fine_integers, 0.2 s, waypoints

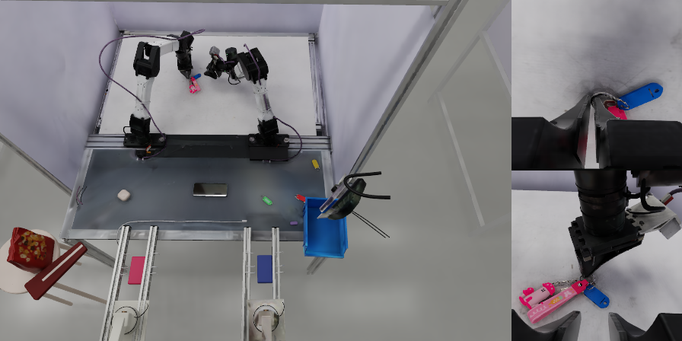R 401 22 79, 27 94 -23, 96 -25 11, 29. L 422 137 15, 21 2 -98, 11 -99 0, 3. Camera -867 -251 1406, 45 1 -89, 1 -100 0
40079,2152,7900,-15467,-13177,-13436,2858,42165,13722,1517,-31070,-1758,-3364,349

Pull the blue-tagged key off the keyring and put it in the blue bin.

40077,2153,7901,-15446,-13182,-13423,2767,41973,13872,2824,-31022,-1757,-3174,0
